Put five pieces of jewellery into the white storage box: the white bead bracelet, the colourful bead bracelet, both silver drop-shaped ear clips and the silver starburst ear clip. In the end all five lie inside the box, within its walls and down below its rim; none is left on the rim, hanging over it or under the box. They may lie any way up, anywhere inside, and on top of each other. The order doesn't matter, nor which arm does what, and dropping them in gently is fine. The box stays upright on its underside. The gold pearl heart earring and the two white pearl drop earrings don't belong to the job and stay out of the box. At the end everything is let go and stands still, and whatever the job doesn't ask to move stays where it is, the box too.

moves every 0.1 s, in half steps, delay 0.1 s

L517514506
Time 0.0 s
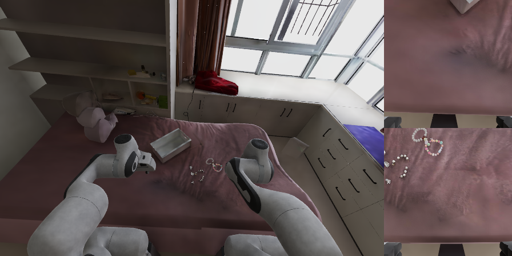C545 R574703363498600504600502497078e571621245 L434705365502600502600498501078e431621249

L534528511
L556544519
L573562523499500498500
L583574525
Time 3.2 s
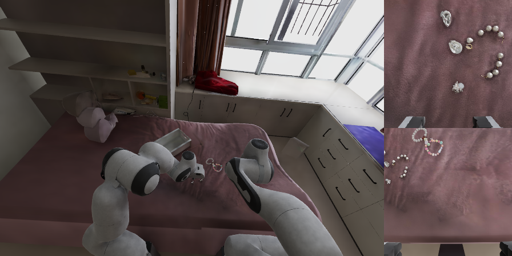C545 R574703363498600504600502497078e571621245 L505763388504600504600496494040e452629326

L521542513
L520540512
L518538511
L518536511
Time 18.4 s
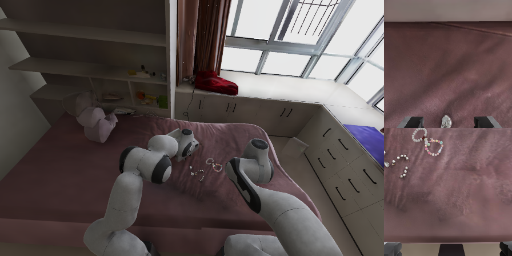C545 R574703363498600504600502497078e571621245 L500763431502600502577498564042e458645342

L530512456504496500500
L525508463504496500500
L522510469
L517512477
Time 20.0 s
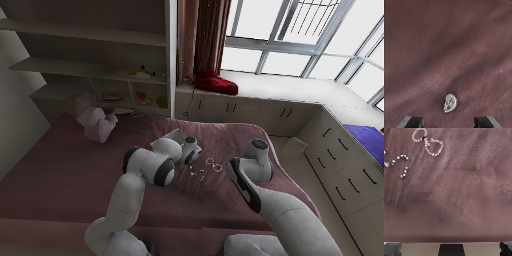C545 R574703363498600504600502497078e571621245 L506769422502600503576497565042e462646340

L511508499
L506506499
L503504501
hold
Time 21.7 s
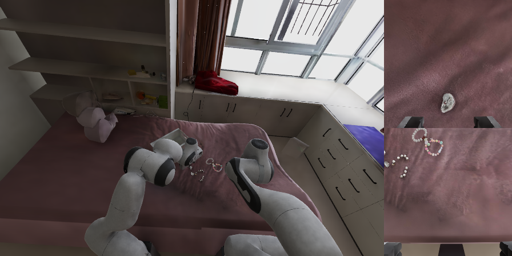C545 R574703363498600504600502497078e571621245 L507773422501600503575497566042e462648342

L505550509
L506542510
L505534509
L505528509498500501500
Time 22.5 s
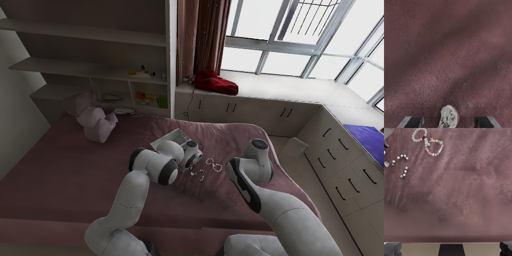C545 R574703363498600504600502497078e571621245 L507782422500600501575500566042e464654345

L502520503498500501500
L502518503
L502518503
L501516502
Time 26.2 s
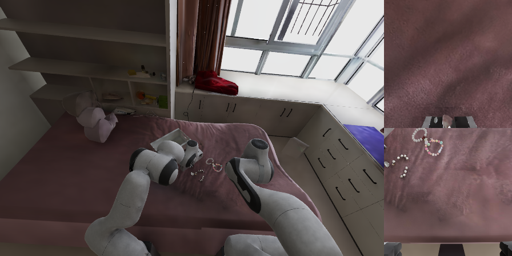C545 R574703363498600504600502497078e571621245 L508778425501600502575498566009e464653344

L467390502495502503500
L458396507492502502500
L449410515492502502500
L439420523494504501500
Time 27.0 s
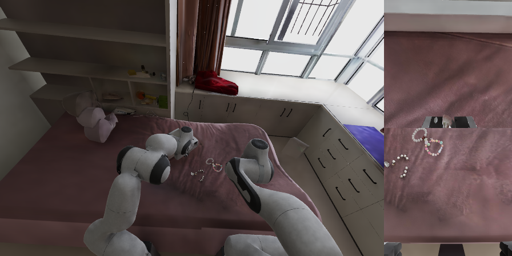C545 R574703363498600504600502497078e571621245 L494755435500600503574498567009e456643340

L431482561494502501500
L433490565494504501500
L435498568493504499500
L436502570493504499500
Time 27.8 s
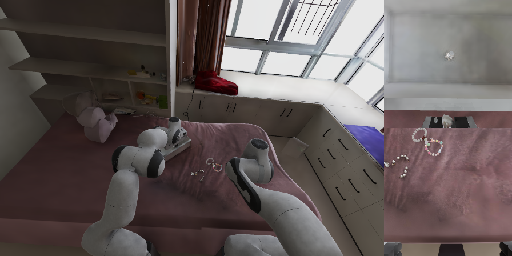C545 R574703363498600504600502497078e571621245 L473752453500600502574499567009e449649348

L436528575493504499500
L438540574495504498500
L446556567495502498500
L452568561
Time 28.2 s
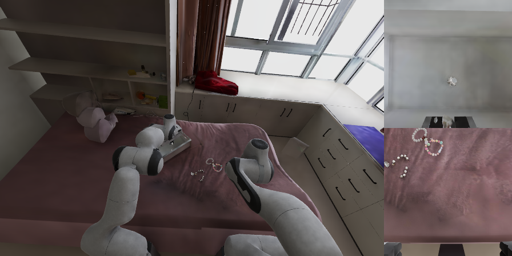C545 R574703363498600504600502497078e571621245 L464756462499600502575499566009e446657353

L462580551495502498500
L471580542495502498500
L479566532
L485556527
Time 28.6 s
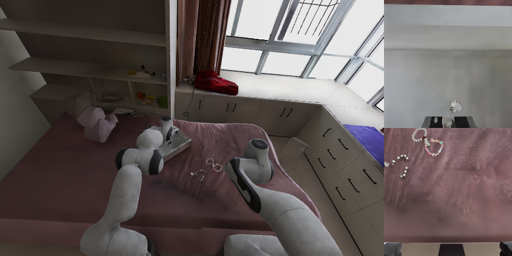C545 R574703363498600504600502497078e571621245 L459768466499600501575500566009e445666358

L488544523
L490536519
L489532518
L489522518
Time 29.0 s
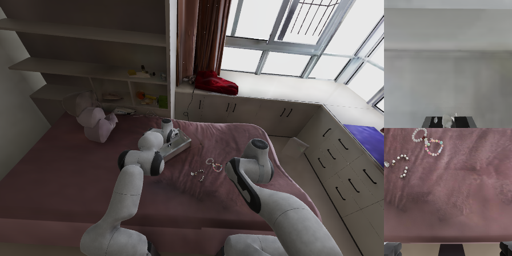C545 R574703363498600504600502497078e571621245 L459774467499600500575501566009e445672360

L488518516
L490518515
L489518513
L489520513
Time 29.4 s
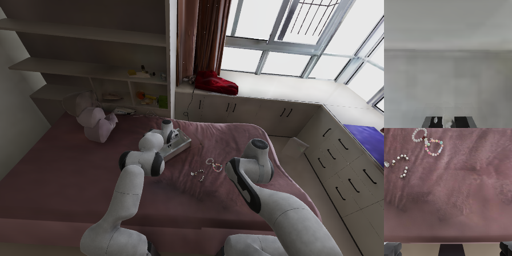C545 R574703363498600504600502497078e571621245 L459777468499600500575501566009e445675361

L489522513
L489518513
L490512515501502497521
L490506515501502497521
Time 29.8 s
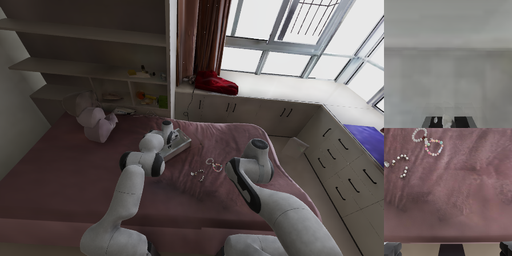C545 R574703363498600504600502497078e571621245 L459779467499600499575501566015e445676361

L490502515501502497515
L490502515
L491502512
L491502509
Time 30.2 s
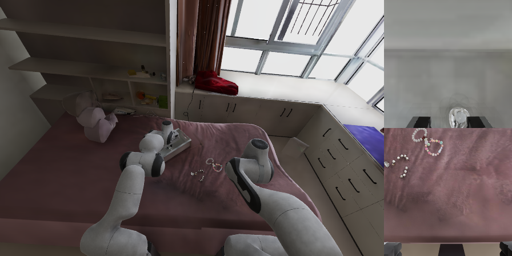C545 R574703363498600504600502497078e571621245 L458779469499600500575501566030e444677362

L494504506
hold
L504500500
L505498497
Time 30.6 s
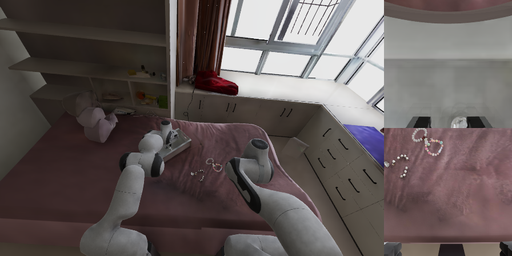C545 R574703363498600504600502497078e571621245 L457780470500600501576500566030e444679362

L504496495
L503496496
L500496496
L498498497
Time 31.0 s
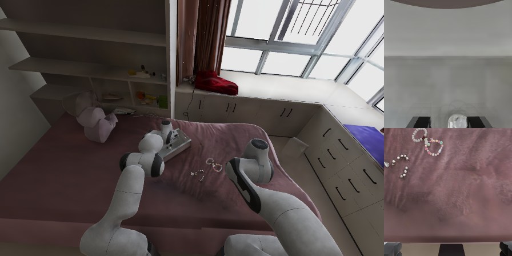C545 R574703363498600504600502497078e571621245 L458780470500600500576500565030e444679362

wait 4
L499476498
L501452497
L502426495
L504404491
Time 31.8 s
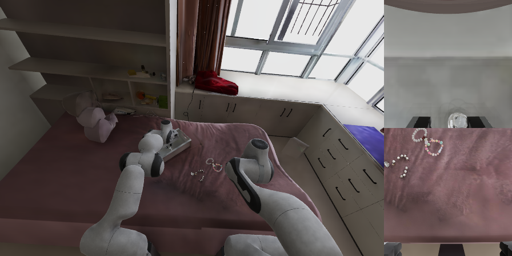C545 R574703363498600504600502497078e571621245 L458777470500600500576500565030e443677361

L508396482500492500500
L513396470498488501500
L524406452498482501500
L532414438498478501500
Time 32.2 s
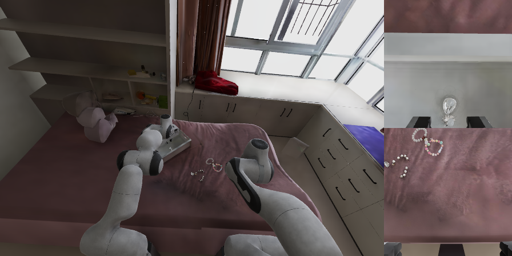C545 R574703363498600504600502497078e571621245 L459762471501600501574499567030e444669359

L543432425498476501516
L548444414498474501516
L551466407499474503511
L551480403501474502500
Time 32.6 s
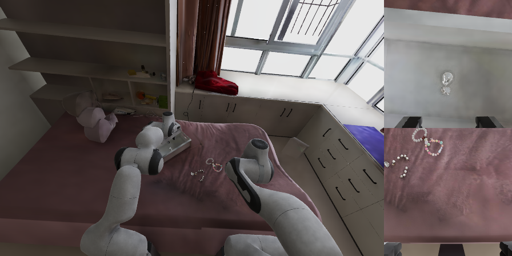C545 R574703363498600504600502497078e571621245 L467753463502600499568499574045e446658354

L550498405504474503500
L548508406505472502500
L547514407505472502500
L545516408507472501500
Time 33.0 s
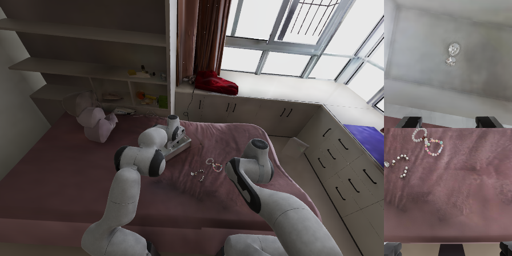C545 R574703363498600504600502497078e571621245 L477754452502600499560500580045e450651349

L545514408507474501500
L544514411507474501500
L544512411507474501500
L545512413507474501500
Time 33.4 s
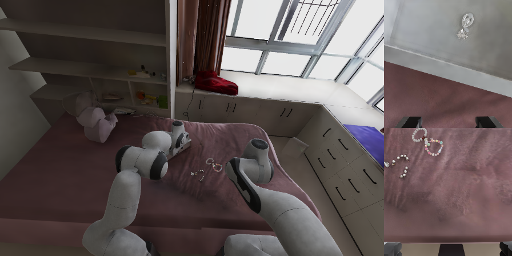C545 R574703363498600504600502497078e571621245 L486758442502600500552499585045e454647344

L545512413507472501500
L545512413507472501500
L545512413506474499500
L544512415506474499500
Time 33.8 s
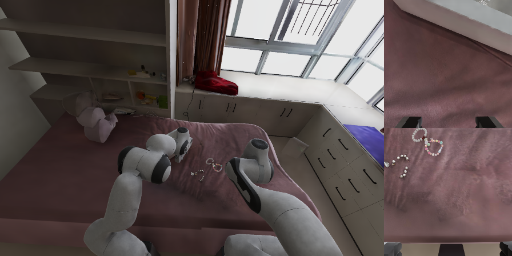C545 R574703363498600504600502497078e571621245 L495762431502600500543499590045e458644340

L543512416506474499500
L542512419507474501500
L525506438507478501500
L523506443509480500500
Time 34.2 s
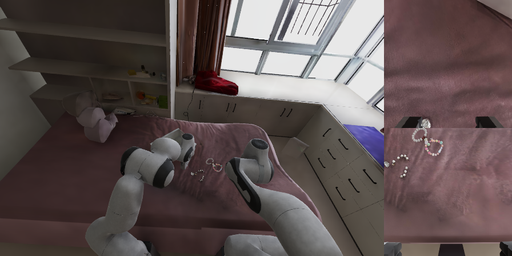C545 R574703363498600504600502497078e571621245 L503765421502600501535499594045e462642337

L517504449508482498500
L516504452506482499500
L510502460506484499500
L508504466507486501500
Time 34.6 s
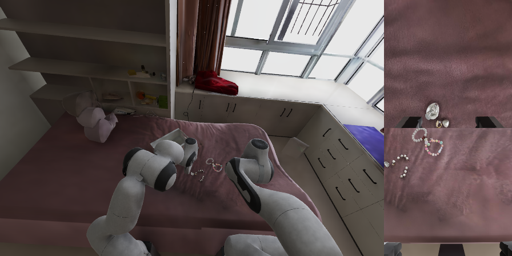C545 R574703363498600504600502497078e571621245 L507767415503600501529498596045e465642335

L504506470507488501500
L503508473506488499500
L501508474506490499500
L501510477506490499500
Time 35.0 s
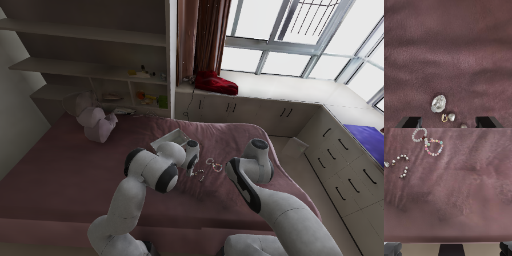C545 R574703363498600504600502497078e571621245 L509768412503600501527498596045e466642334

L502510478506490499500
L503512480506490499500
L502510483506490499500
L499508487507492501500
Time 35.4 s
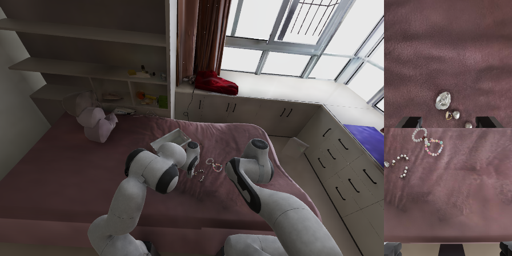C545 R574703363498600504600502497078e571621245 L510769411503600501525498597045e467642333

L499508489507492501500
L496506493507494501500
L494506494507494501500
L494506494506494499500
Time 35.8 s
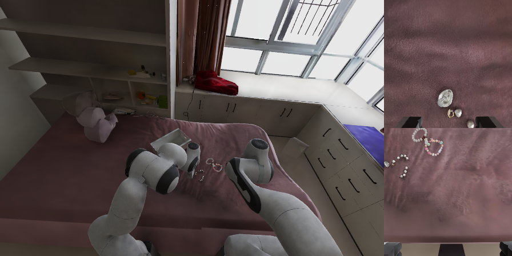C545 R574703363498600504600502497078e571621245 L511770410503600502525498597045e467642333

L494506494506494499500
L494506494504494500500
L496502493
L500498496
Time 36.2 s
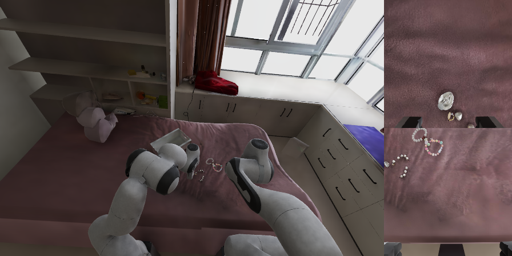C545 R574703363498600504600502497078e571621245 L510771409503600504522495597045e468642333

hold
L500496500
L498496501
L498496501
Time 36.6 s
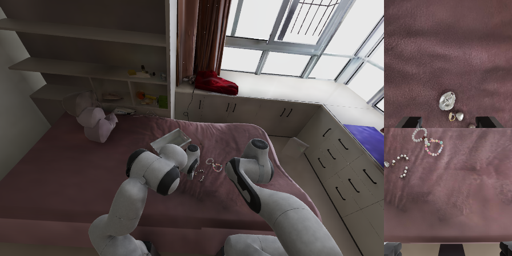C545 R574703363498600504600502497078e571621245 L510771409503600505522495598045e468641332

L500496500
L500496500
L500496500
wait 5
L503520501497502502500
L506540506
L506540506
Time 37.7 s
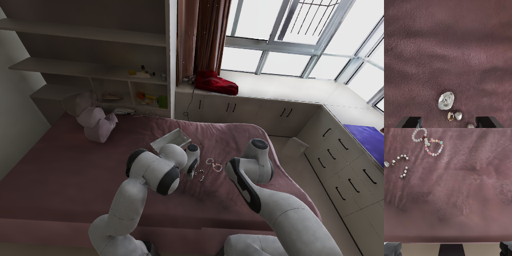C545 R574703363498600504600502497078e571621245 L510771409503600505522495598045e468642332

L507552508495502503500
L510558510495502503500
L512550514
L513548515
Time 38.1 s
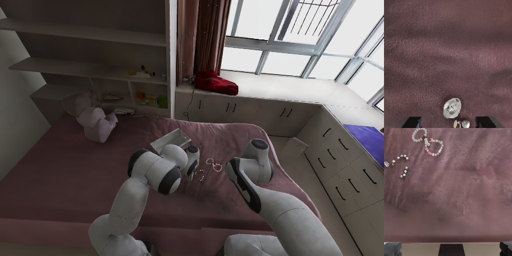C545 R574703363498600504600502497078e571621245 L509776408501600502522497598045e469644334

L514544517497502502500
L514540517
L514538517
L513536515
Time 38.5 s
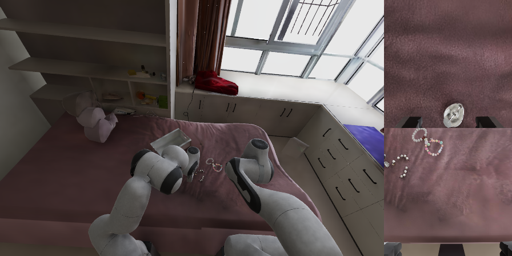C545 R574703363498600504600502497078e571621245 L509779408500600502522498598045e470646335

L512534514497500499500
L510534513
L510532513
L510532513497502499500
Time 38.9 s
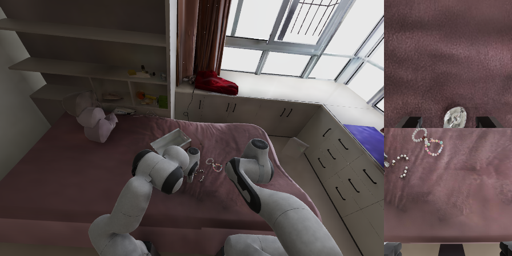C545 R574703363498600504600502497078e571621245 L509781408500600501521499598045e471648336

L510530513
L510528513
L509524511
L510522513
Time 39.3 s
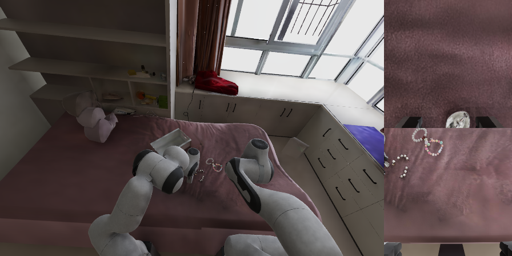C545 R574703363498600504600502497078e571621245 L509783408499600500521500598045e471648337

L510520513
L510520513500502500495
L510520513500502500495
L509518511500502500495
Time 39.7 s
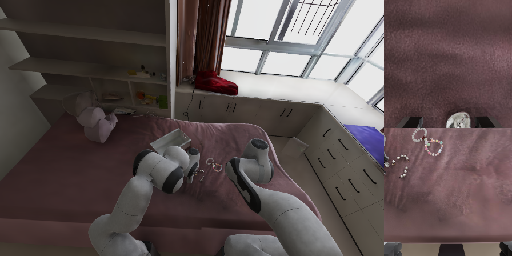C545 R574703363498600504600502497078e571621245 L509783408499600500521500598036e472649337

L508514509500502500495
L504508507500502500495
L502502503500502500495
L498496501500502500495
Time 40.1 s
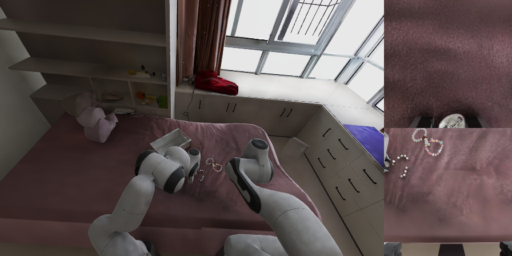C545 R574703363498600504600502497078e571621245 L510786409499600500522500598027e472651338

L499494498500500500495
L499494498500500500495
L498494497500500500495
L498496497500500500495
